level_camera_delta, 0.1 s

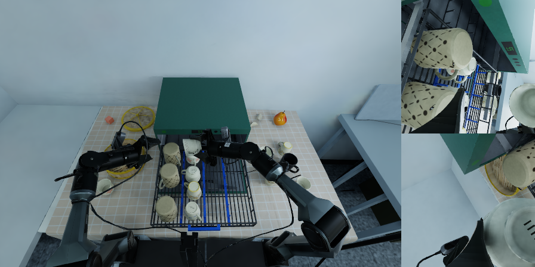R -12 580 400, -82 42 39, 19 85 -50, 64. L -176 583 385, 63 52 58, 50 -84 21, 88. Camera 897, 1 78 62, 100 -2 0

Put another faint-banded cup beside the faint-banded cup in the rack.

R520526489538481464488 L432557490491486530501
